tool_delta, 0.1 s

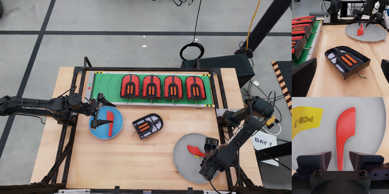R 320 995 103, 6 99 14, 24 -15 96, 41. L -171 847 289, 96 27 -10, -11 1 -99, 79. Camera 1034, 0 91 41, 100 0 0

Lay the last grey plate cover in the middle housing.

R500500510500500500495 L500500500500500500501
